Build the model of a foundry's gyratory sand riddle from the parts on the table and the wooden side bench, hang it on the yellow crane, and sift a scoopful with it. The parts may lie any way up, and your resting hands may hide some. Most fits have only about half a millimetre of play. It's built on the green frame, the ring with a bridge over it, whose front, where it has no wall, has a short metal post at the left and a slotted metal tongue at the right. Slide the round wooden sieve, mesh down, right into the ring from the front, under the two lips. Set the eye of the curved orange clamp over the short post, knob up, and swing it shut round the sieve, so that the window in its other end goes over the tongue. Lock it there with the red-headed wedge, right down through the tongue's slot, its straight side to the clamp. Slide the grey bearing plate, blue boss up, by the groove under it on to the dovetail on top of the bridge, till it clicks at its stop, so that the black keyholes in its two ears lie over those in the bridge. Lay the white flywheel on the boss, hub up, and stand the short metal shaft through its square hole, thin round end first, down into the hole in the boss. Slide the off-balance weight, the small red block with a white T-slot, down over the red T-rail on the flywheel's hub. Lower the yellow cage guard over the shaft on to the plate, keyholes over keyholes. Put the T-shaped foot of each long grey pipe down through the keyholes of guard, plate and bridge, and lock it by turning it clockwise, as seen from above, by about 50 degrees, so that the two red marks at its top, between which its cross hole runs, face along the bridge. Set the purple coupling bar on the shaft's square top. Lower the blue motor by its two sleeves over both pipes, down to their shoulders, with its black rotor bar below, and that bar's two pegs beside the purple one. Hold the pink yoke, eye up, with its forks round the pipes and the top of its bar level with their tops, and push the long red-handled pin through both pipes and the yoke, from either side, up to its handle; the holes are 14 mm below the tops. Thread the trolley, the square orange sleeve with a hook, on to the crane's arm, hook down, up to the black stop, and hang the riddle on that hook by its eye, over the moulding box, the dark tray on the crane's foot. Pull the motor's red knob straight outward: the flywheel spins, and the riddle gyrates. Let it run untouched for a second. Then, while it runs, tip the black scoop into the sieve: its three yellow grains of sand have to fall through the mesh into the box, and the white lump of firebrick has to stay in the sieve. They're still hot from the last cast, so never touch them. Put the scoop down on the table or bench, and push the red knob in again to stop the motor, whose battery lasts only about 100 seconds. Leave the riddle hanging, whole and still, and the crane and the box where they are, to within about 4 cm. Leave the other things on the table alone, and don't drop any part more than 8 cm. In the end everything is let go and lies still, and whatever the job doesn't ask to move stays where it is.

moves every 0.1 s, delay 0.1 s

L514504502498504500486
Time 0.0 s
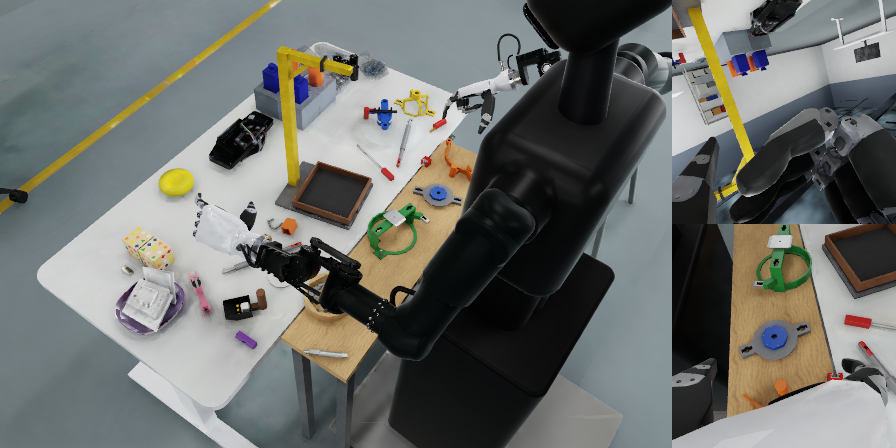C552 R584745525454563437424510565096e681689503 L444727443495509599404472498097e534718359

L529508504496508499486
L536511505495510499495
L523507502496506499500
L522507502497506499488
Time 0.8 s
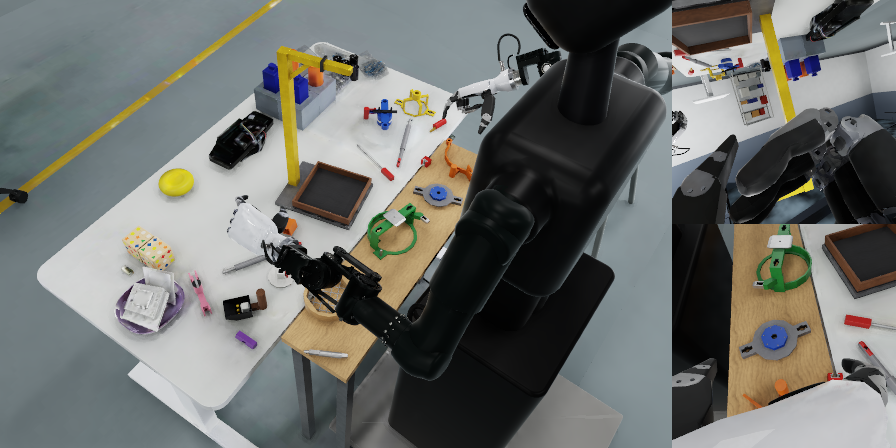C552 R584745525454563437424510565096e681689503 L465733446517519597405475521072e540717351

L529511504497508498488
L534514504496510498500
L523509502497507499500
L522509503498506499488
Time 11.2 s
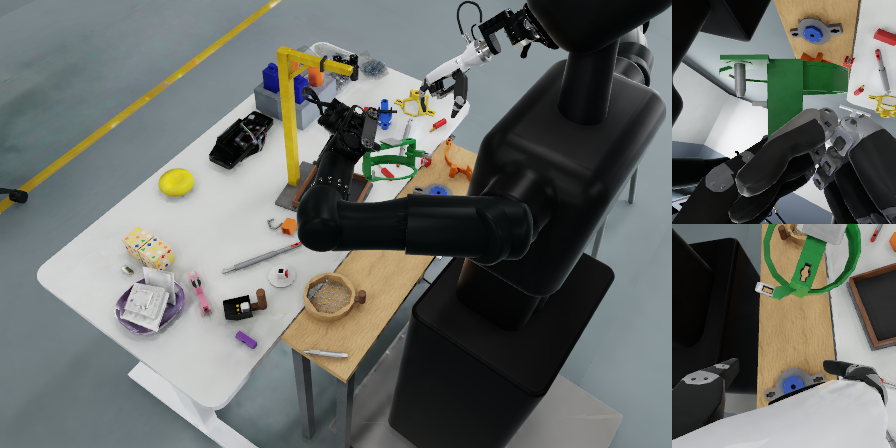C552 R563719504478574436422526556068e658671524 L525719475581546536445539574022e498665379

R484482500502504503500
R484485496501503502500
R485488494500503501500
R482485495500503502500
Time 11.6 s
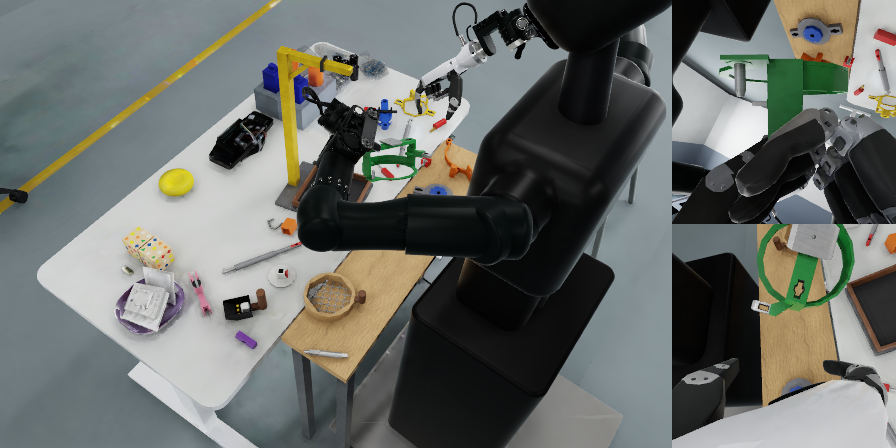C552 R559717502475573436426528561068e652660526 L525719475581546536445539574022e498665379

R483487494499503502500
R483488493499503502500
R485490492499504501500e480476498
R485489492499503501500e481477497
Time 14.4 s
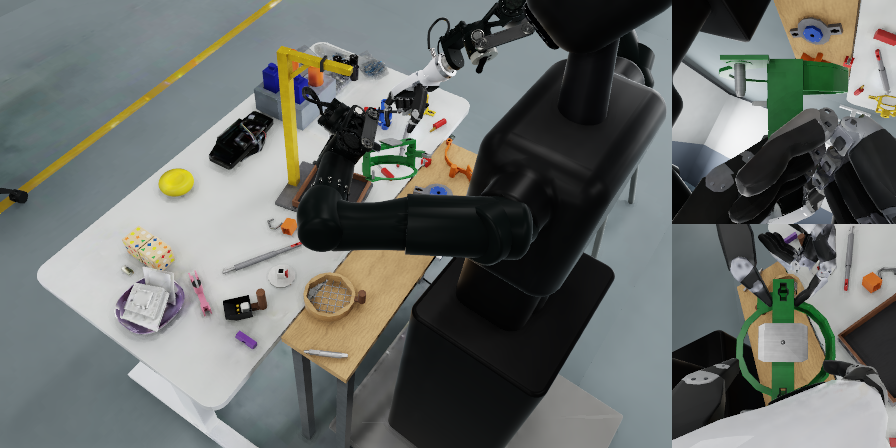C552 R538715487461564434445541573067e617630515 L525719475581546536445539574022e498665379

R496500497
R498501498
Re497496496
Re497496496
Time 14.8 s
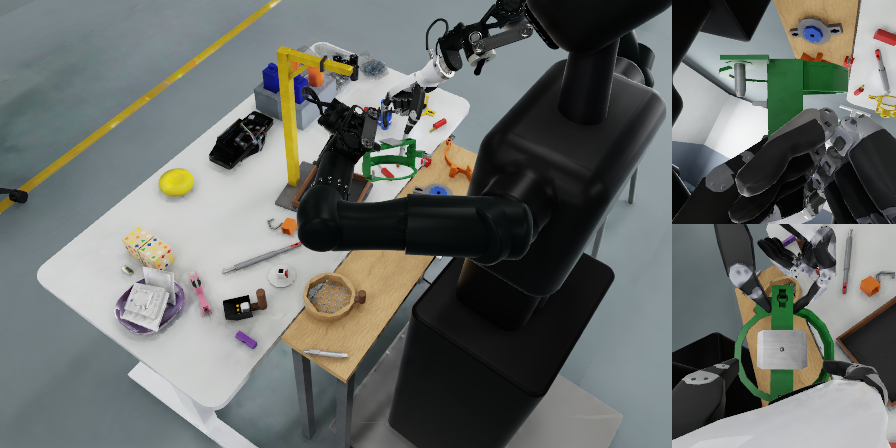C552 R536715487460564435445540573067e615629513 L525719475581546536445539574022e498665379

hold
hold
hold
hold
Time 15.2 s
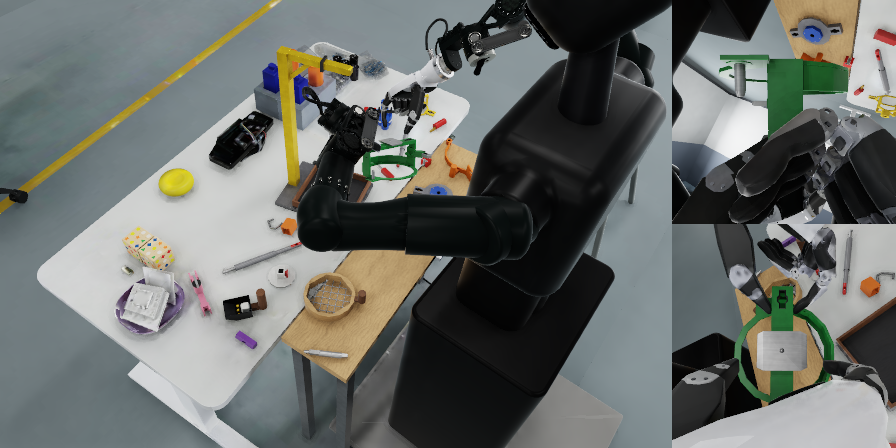C552 R536715486460565435445540573067e614628513 L525719475581546536445539574022e498665379

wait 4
R499502498
R498504496
R498505495
R498504495499501500500
R498503495e492496493
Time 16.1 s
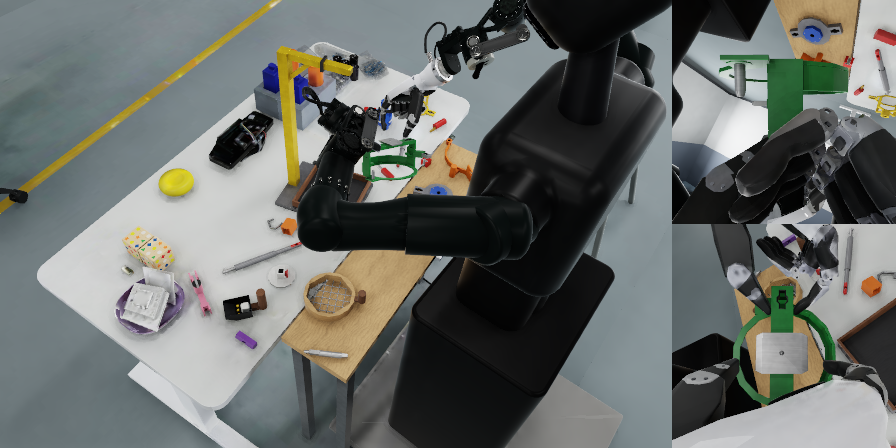C552 R536716485460565435445540574067e613628512 L525719475581546536445539574022e498665379

R498504496e492495492
R497501496
R498502497
R498503497
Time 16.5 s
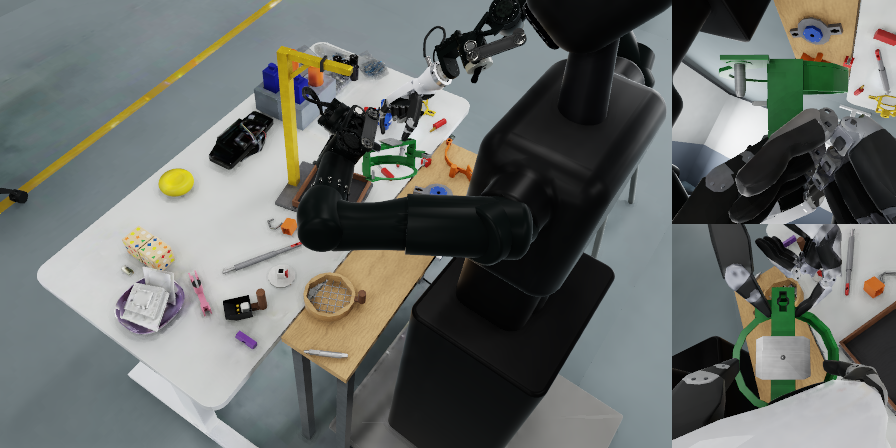C552 R535717484459564435446540574067e610628510 L525719475581546536445539574022e498665379

R498503496
R498503496
R498503497
R498503497e494498495
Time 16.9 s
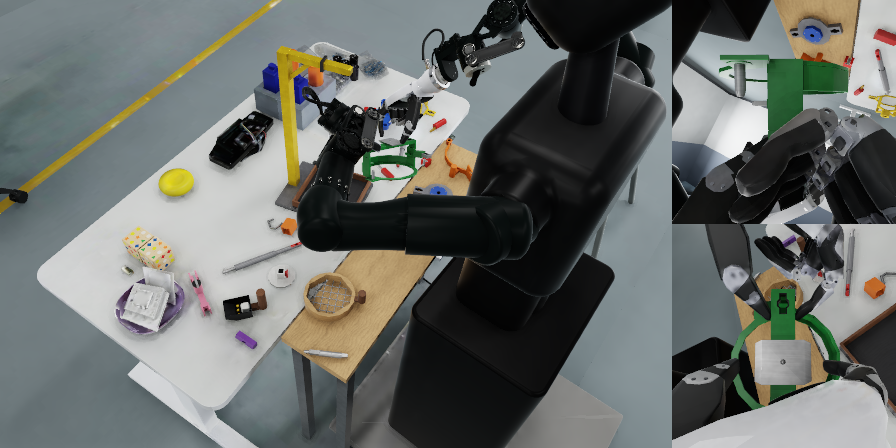C552 R534718483459564435446540574067e608628509 L525719475581546536445539574022e498665379

R498503496e494498494
R498502496
R498502497
R498502498
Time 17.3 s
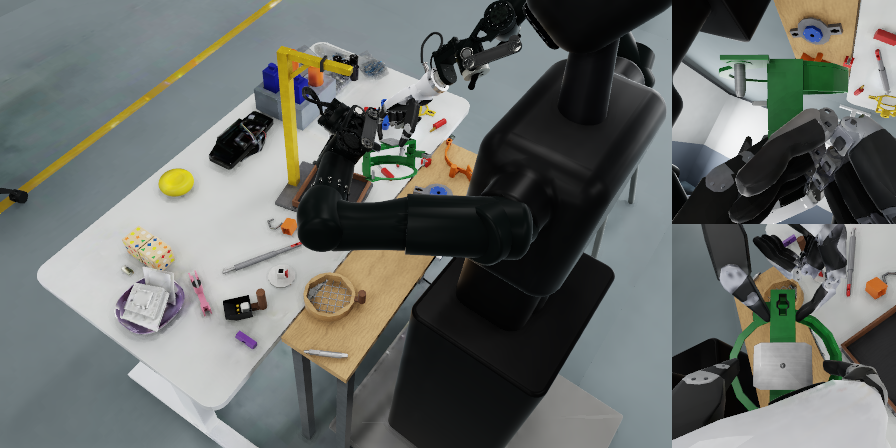C552 R534719481459564435446540574067e607628508 L525719475581546536445539574022e498665379

R499501498500500500460
R500500499500500500460
R500500499500500500460
R500500499500499500460
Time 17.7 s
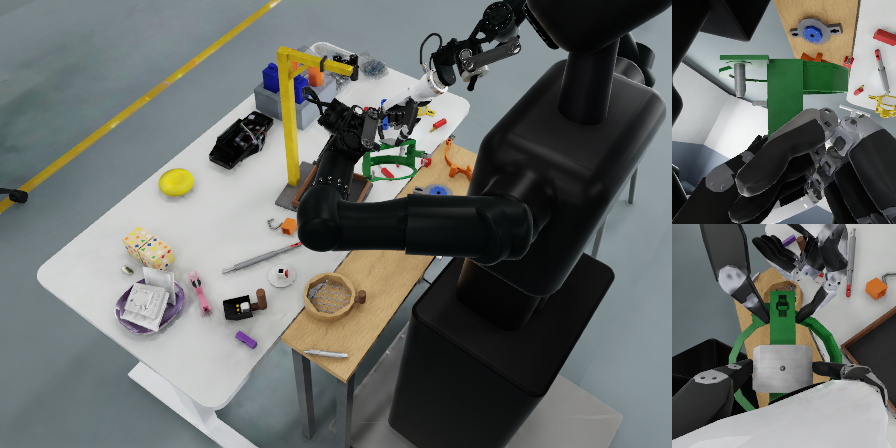C552 R533720481459564435446540574047e606628508 L525719475581546536445539574022e498665379

R500500499499499500460
hold
hold
hold
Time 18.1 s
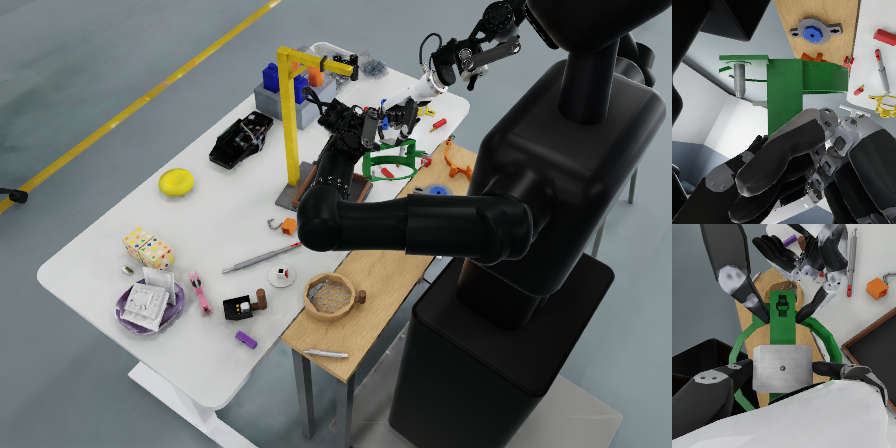C552 R533720481460564435445541573047e606628508 L525719475581546536445539574022e498665379

hold
L500500500500500500519
L500500499500500500519
L494496497500500500515
R500501502 L488493494e499480494
R500501502 L486493494e500476494
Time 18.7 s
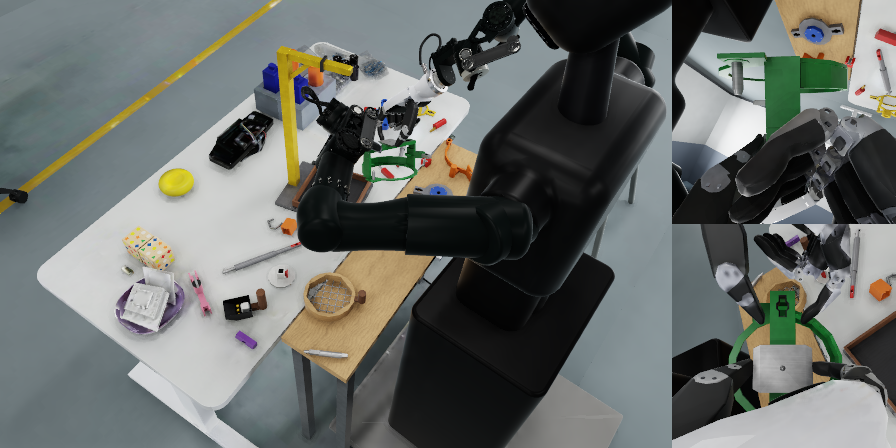C552 R533720480460564434445541573047e606628508 L525718474582545536446540574031e498664378

L489496497
L492497497
L492497496
L491497496e501483498
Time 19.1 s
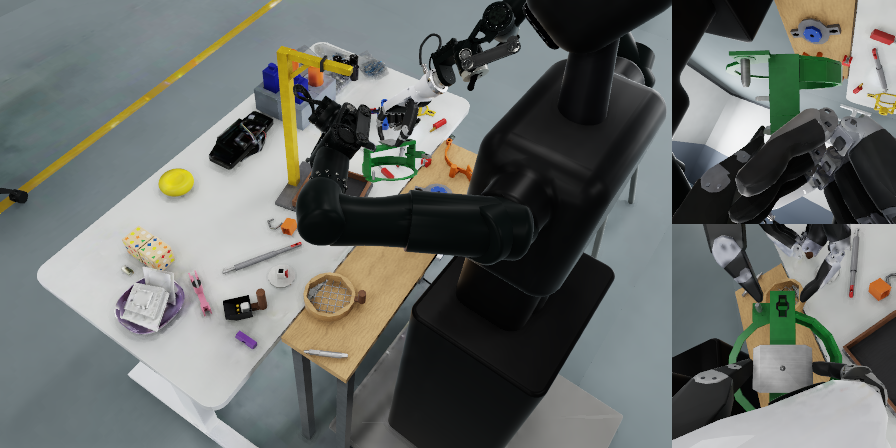C552 R533720481460564434445541573047e606628508 L521716472581546536445539574031e498657377

L492497497e502480499
L490497497
L491497497
L494498497
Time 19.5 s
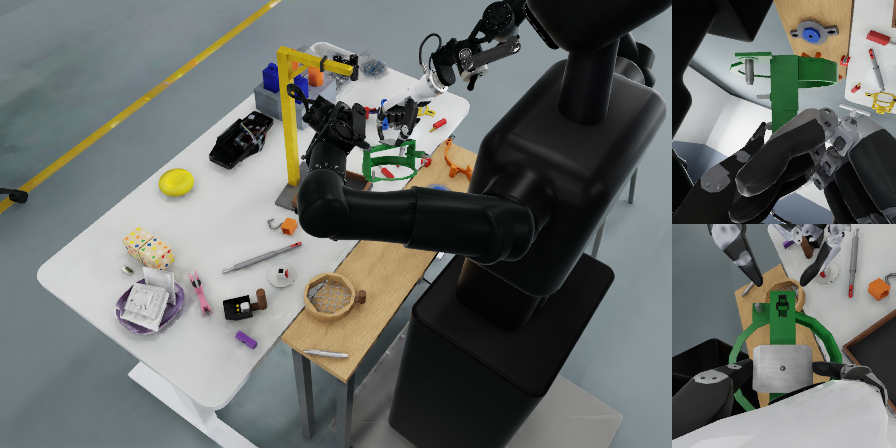C552 R533720481460564434445541573047e606628508 L518714471581546536445539574031e498653376

L497499499e501491500
Le501492501
L498500500
hold
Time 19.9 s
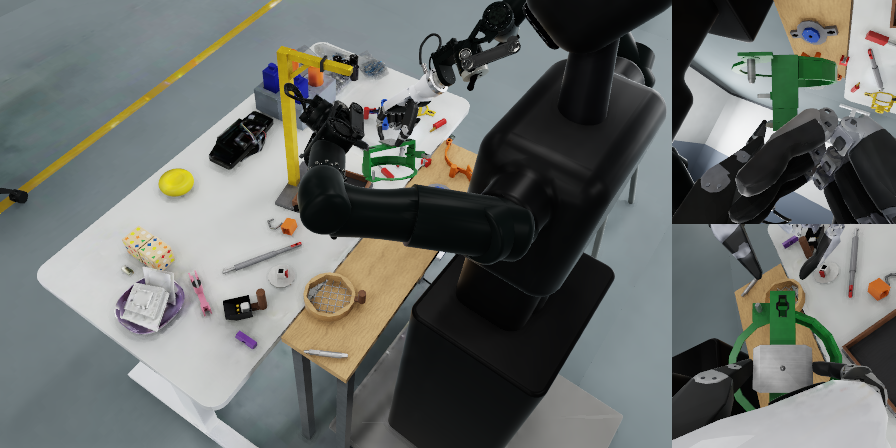C552 R533720481460564434445541573047e606628508 L517714471581546536445539574031e498651375

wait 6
L491500487502499501500
L482500475505498502500
L480500473505498502500
L487505471504499502500
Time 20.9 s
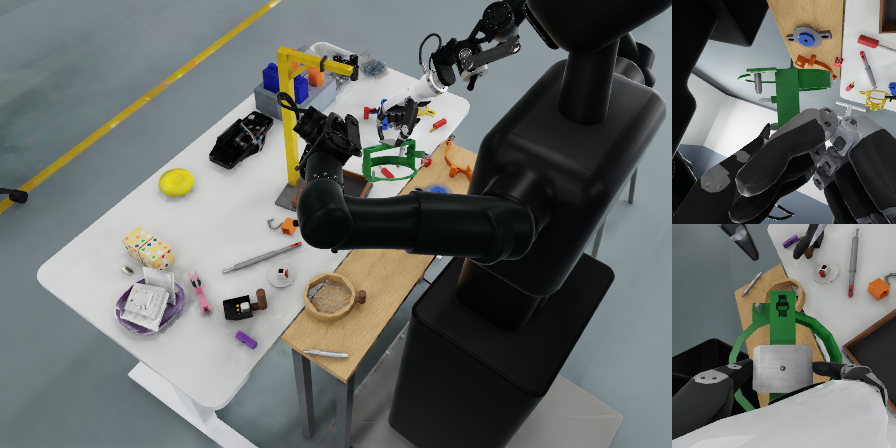C552 R533720481460564434445541573047e606628508 L513714465580546539443535575031e499651368

L491509467505500502500
L493511467504499501500
L497512467504500500500
L502512466504501500500
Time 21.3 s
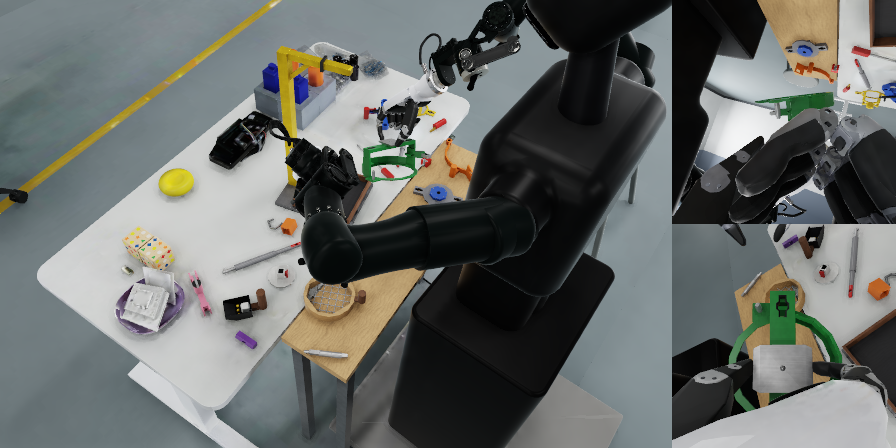C552 R533720481460564434445541573047e606628508 L509717453578546543442528577031e501652354

L503512467503500500500
L508511468503501499500
L512511468504502499500
L512511470503502499500
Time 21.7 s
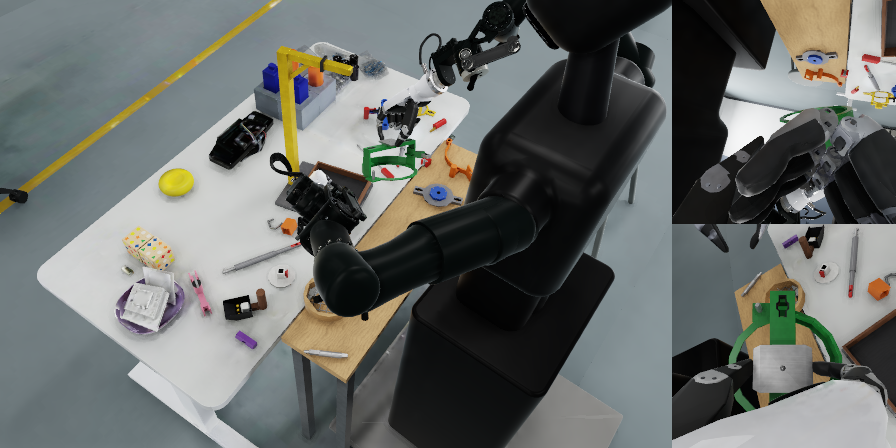C552 R533720481460564434445541573047e606628508 L510721440579544544443523579031e506652343

L508507481
L507506487502501499500
L509507488503501499500
L509508486
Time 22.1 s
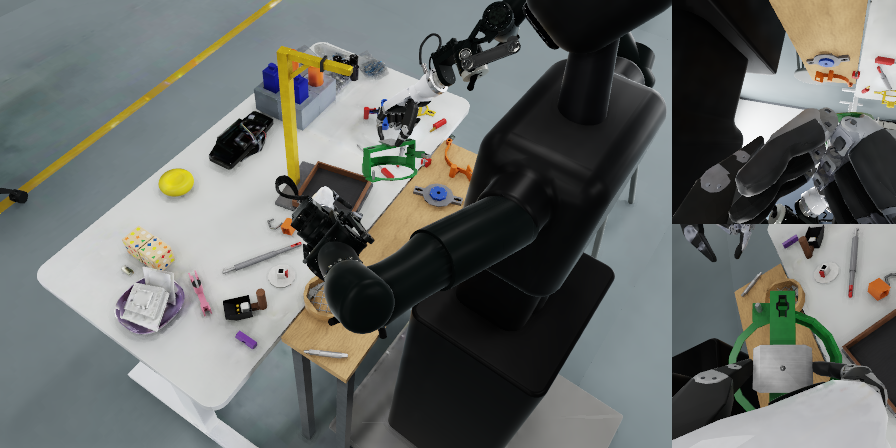C552 R533720481460564434445541573047e606628508 L514725432580542544445520581031e510652337

L508506489501501499500
L506504492
L505504493
L505503493501501500500
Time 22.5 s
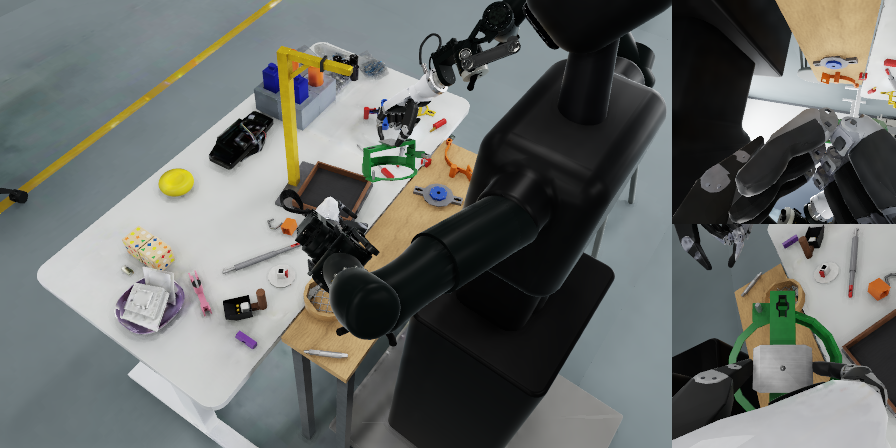C552 R533720481460564434445541573047e606628508 L516727429580541543446520582031e511652335

L505503494
L505503494
L504503495501501499500
L503501497
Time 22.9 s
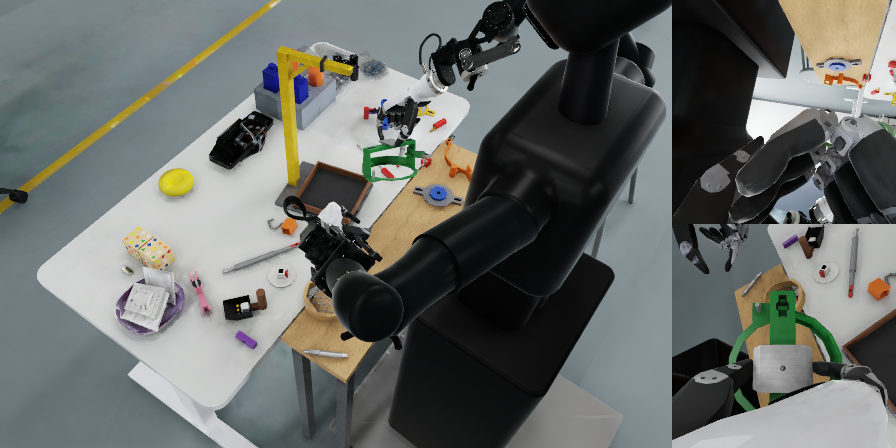C552 R533720481460564434445541573047e606628508 L518728426581540543447519583031e512652334

hold
hold
hold
R500502498503493502490
R501504495506486504490
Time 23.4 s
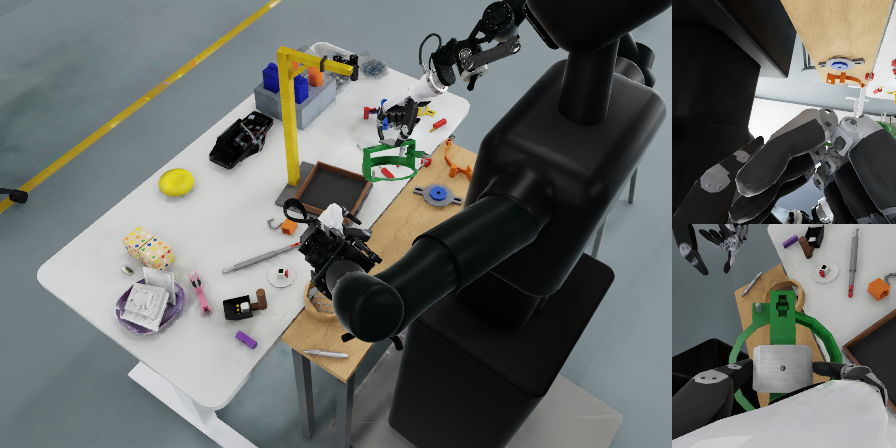C552 R533720481461564434443539572047e606629508 L518729426581540543447519583031e512652334

R502509492506484504490
R502513492505485503490
R502510494503490502490
R502510495503491502490
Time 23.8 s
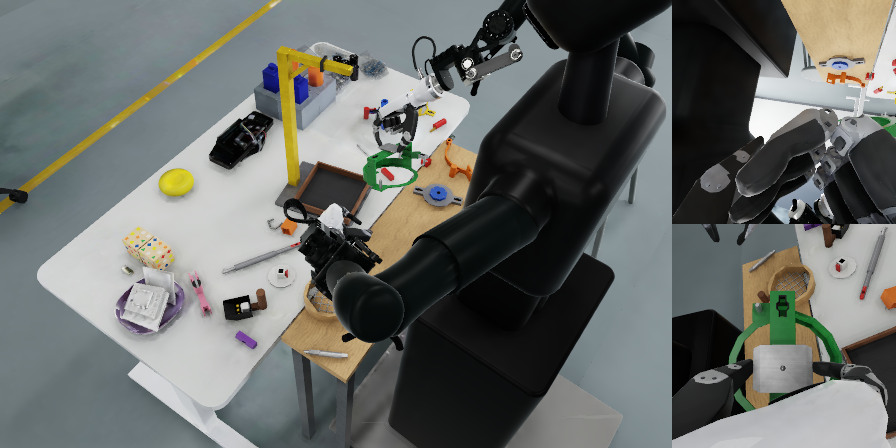C552 R533723479471568433428530562047e604630508 L518729426581540543447519583031e512652334

R502513495504489503490
R502513495504489502490
R501513495504490502490
R501513495504489503490e495512504
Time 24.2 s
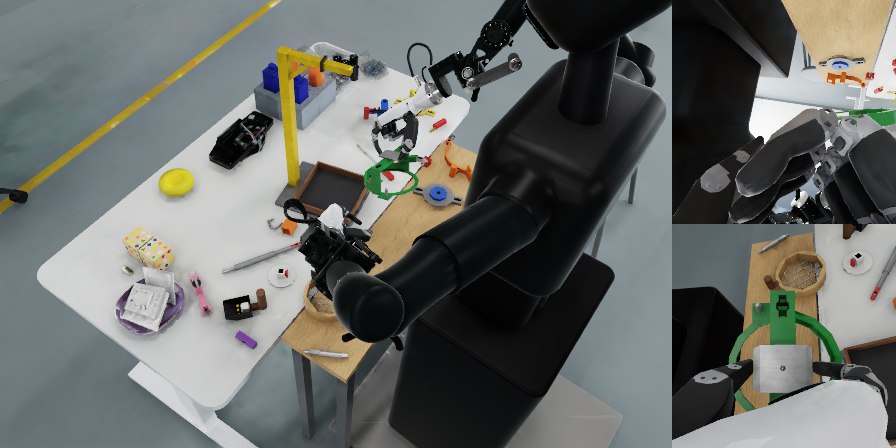C552 R534728478478571433418524552047e602633508 L518729426581540543447519583031e512652334

R501514495503489503490e495514505
R501514496503490503490
R501515496504490503490
R502515494504489502490
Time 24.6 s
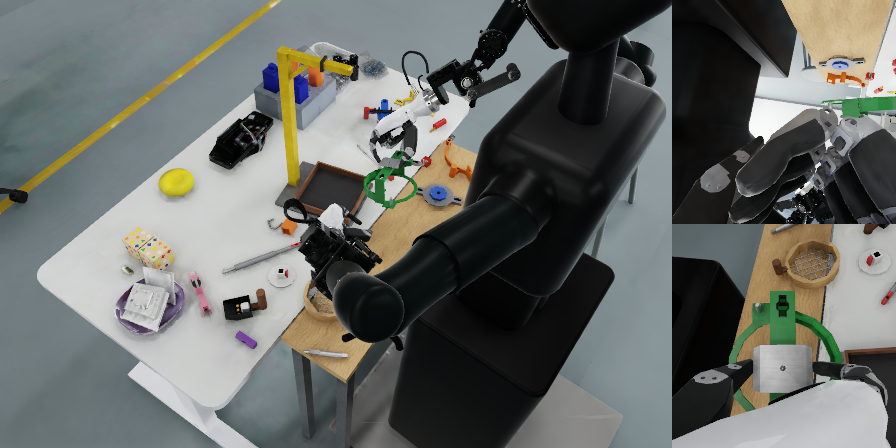C552 R534733476485574434410516540047e599637509 L518729426581540543447519583031e512652334

R502510495502493501490
R501510496502493501490e498511504
R500513496503491502490e497514505
R501515497503491502490
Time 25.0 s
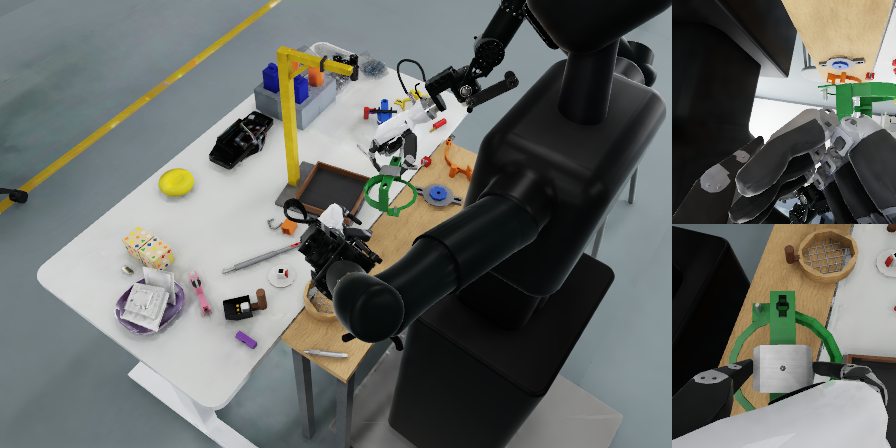C552 R534738475491577437405512528047e597641509 L518729426581540543447519583031e512652334

R502512496502493502490
R501512496502493502490
R501513496503492502490
R501515495504491502490
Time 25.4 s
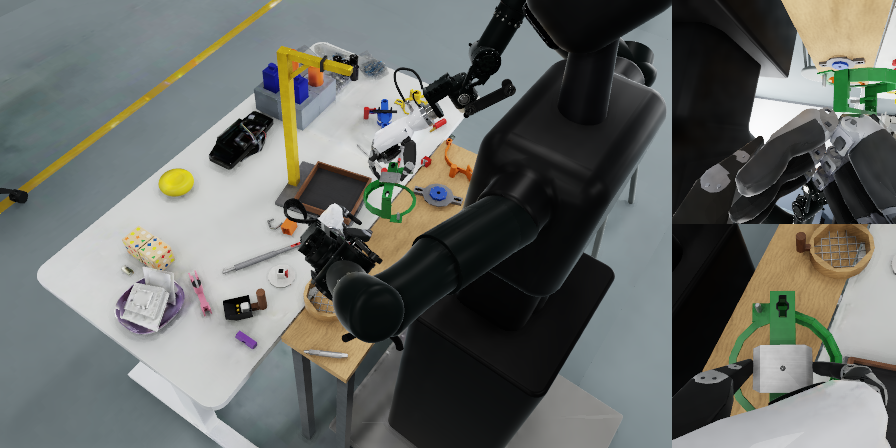C552 R535743474495579439402508518047e595645509 L518729426581540543447519583032e512652334

R501513495503492502490e500516506
R501513495502492502490e503518508
R502515500502494502490
R502516498503493502490
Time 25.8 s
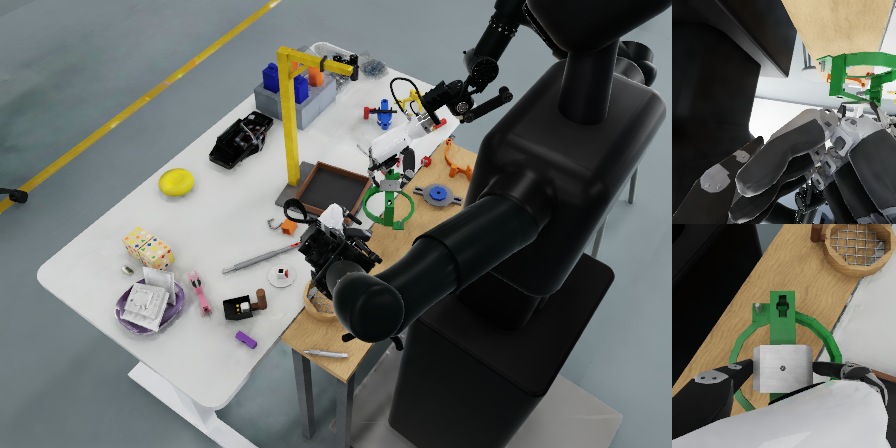C552 R535748472500582443400504506047e594651510 L518729426581540543447519583032e512652334

R501515495503491502490
R501509495501494501490e503513506
R501509496501496501490e506515508
R502513501501497500490
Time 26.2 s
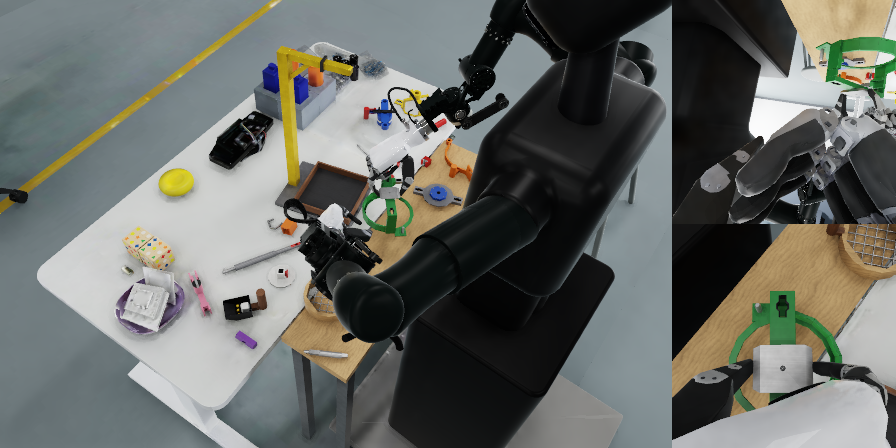C552 R535753471503584446400501495047e593656510 L518729426581540543447519583032e512652334

R501513499501497500490
R500511497501496501490
R501510497501496501490e504514505
R501509497501496501490e507515507
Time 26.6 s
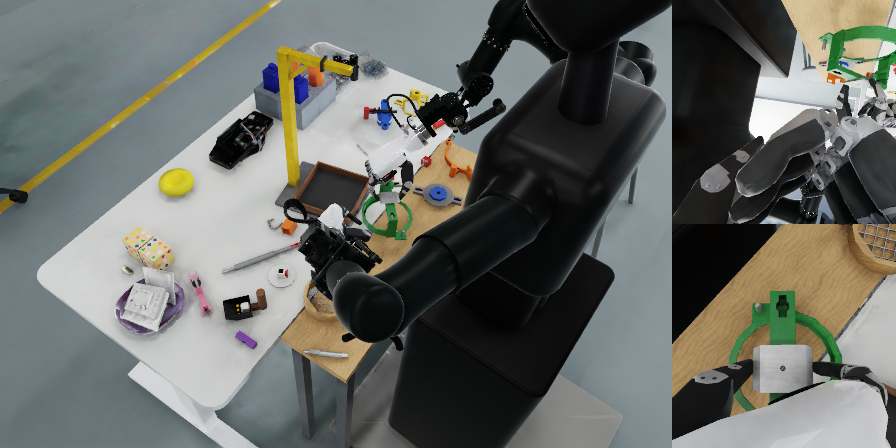C552 R535757471505585448400500490047e593660511 L518729426581540543447519583032e512652334

R502509501501498500490
R501507500
R500506498
R501506498
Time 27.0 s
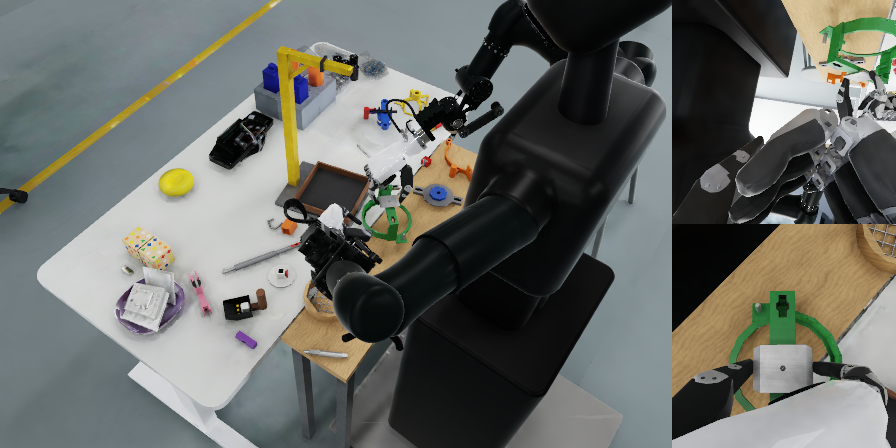C552 R535760471506586449401499487047e595664512 L518729426581540543447519583032e512652334

R501505499e506511505
R500505499e508511506
R501507502
R501505500
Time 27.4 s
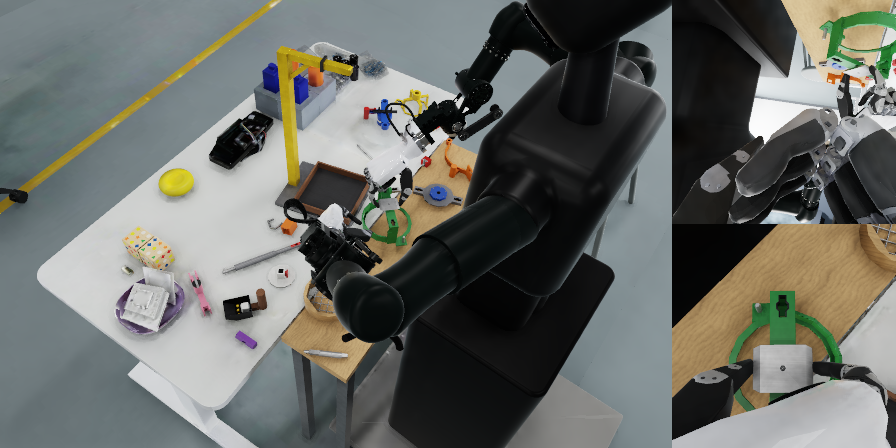C552 R535763470506586449401499487047e596668513 L518729426581540543447519583032e512652334

R500504498
R499504498500499501490
R500504499
R501505499e505509503
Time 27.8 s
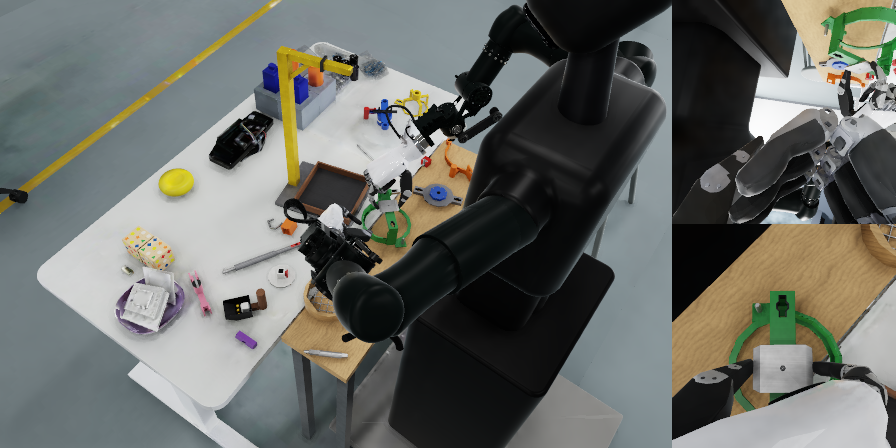C552 R535764471505586450401499487047e596670513 L518729426581540543447519583032e512652334

R500505498e506510503
R501506501
R501505500
R500502499
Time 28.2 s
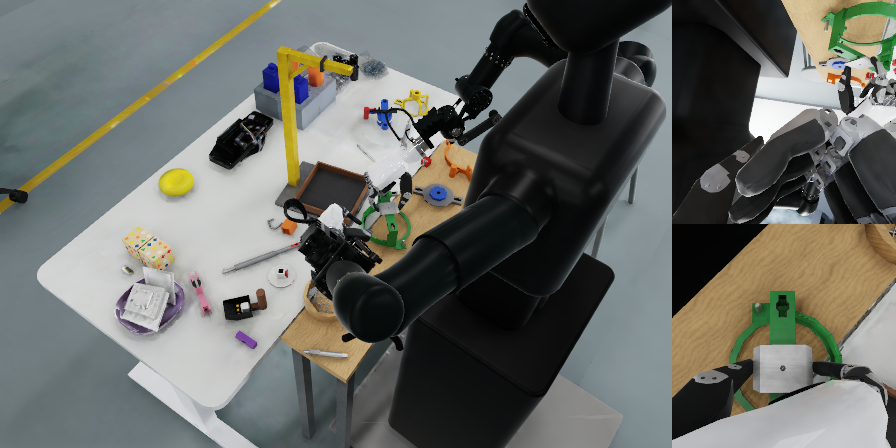C552 R536766471506586450401499487047e598672514 L518729426581540543447519583032e512652334

hold
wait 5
R500502499
R500504500
R500504500
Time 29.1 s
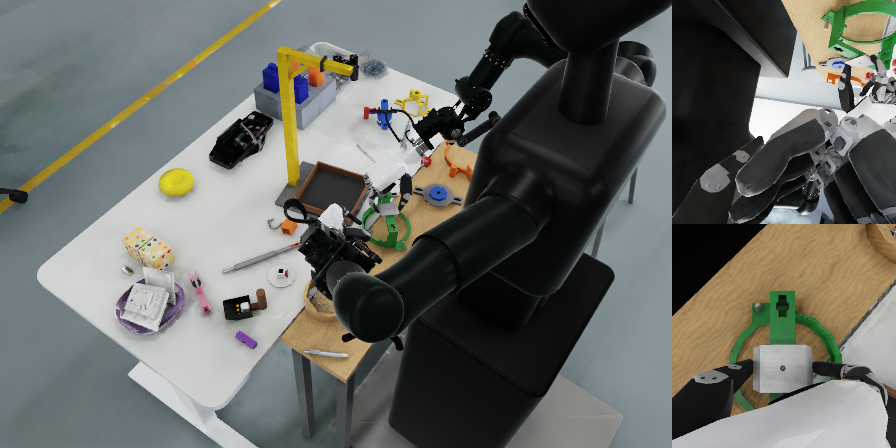C552 R536767470506586450401499486047e598673514 L518729426581540543447519583032e512652334

R500503500
R500504499500500499490
R500504500
R500505500e504507501
